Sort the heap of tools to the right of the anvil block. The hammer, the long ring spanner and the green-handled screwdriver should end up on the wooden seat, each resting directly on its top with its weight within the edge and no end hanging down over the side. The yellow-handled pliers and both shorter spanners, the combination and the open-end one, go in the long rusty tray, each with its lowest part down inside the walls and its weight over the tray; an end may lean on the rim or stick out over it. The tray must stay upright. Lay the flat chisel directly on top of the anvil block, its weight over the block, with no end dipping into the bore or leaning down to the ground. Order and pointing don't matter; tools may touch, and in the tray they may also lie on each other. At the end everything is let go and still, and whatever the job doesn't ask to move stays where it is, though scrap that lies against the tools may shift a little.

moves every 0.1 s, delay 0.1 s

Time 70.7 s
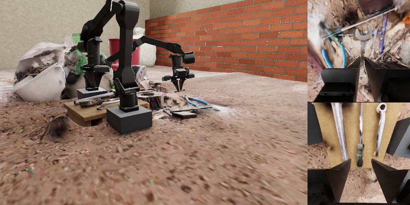C516 R429544484498600492568496427051 L538563544515597479405508470007

hold
hold
hold
hold
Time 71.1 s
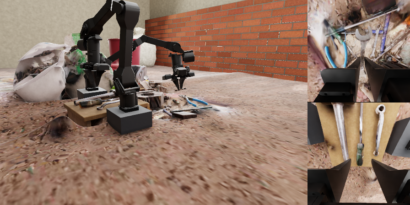C516 R429544484497600492568496427051 L538563543514597479404508472007

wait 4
L499500503500498501493
L498502513500494502493
L495502526501487503493
L492505539501480505493
L487506549501474507493
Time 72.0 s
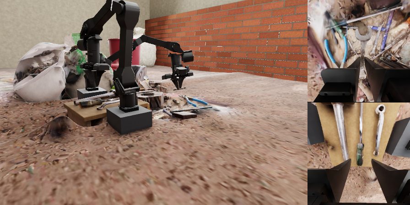C516 R429544484497600492568496427051 L536564552514597482410505457007

L483505558502470508493
L477506565502466509493
L471506569502463509493
L464507570503460509493
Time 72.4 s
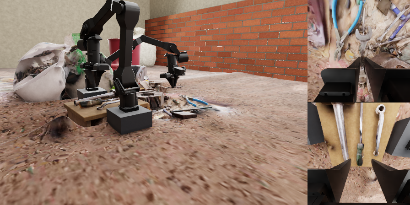C516 R429544484497600492568496427051 L527566577509599491438498421007

L457506570503458509493
L453506568503457509493
L450504565503457509493
L446505559503457509493
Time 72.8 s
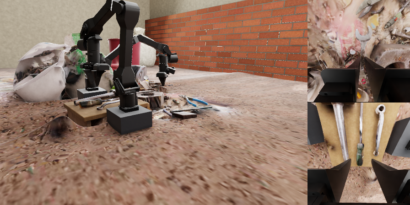C516 R429544484497600492568496427051 L509568604499600498493498400007

L444504552504459508493
L444504545504462508493
L447502539504465508493
L451502533503468507493
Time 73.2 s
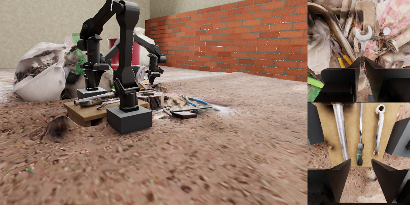C516 R429544484497600492568496427051 L487569623488599501546506411007

L456501525503472506493
L464501518503478504493
L473501512502484504493
L485501508501491502493
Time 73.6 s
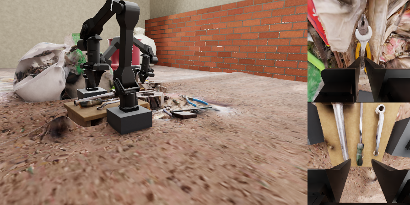C516 R429544484498600492568496427051 L472569631481598500571513431007

L494501503500496501493
hold
hold
hold
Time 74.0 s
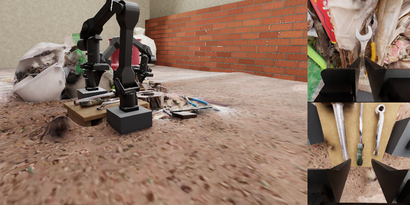C516 R429544484498600492568496427051 L471569631480598499573514433007

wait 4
L500501500
L499503500
L500505500
L499505499
L500504500
L500504500
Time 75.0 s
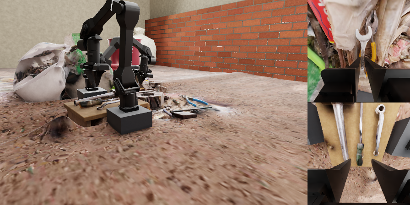C516 R429544484498600492568496427051 L471570631480598499573514433007

L500504500
L500505499
L500505499
L499504500
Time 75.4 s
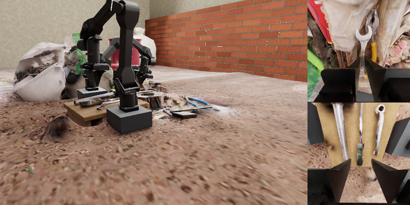C516 R429544484498600492568496427051 L471572631480598499573514433007

L499504500
L499504500
L500505500
L500505500
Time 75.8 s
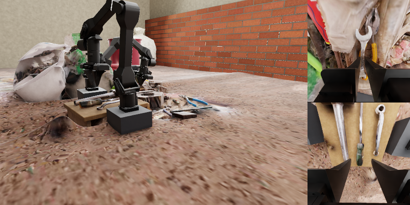C516 R429544484498600492568496427051 L471574631480598499573514433007

L500504500
L500504500
L500504500
L499505499
